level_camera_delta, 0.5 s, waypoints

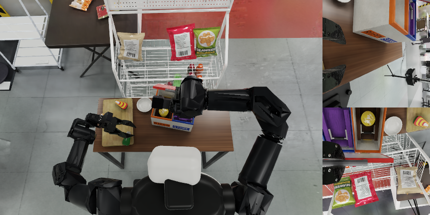R 64 985 485, -7 73 68, 13 -67 73, 13. L -172 1251 363, 86 50 -13, -15 0 -99, 47. Camera 1347, -1 93 38, 100 1 0

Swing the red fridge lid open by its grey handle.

R515471575511500499493 L500500500500500500499
